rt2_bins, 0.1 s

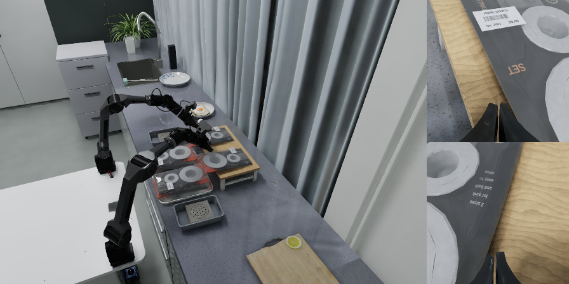R 502 16 126, 69 30 -66, 30 -95 -12, 0. L 509 186 125, 64 -43 -64, -37 -90 23, 0. Camera 84 -1063 977, 31 75 -59, 92 -38 0

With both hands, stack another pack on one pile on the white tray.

0 128 128 128 128 128 128 255 128 128 128 128 128 128 255
